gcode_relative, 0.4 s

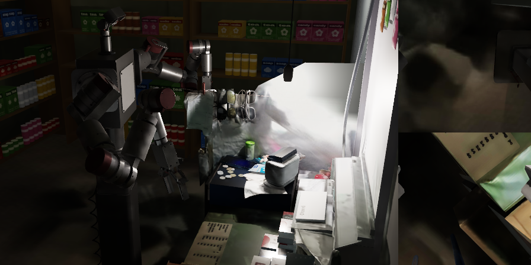R 308 -463 118, 27 0 -96, 63 -76 17, 83. L 325 457 127, 2 -2 -100, -1 -100 2, 82. Camera 511 -1776 832, -10 93 -34, 99 10 0

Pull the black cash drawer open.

T1 G91 G1 X8.0 Y31.1 Z0.1 A1.3 B-0.8 C-2.5 S82.6
T2 G91 G1 X0.4 Y-0.5 Z0.3 A-0.1 B-0.1 C0.0 S82.0
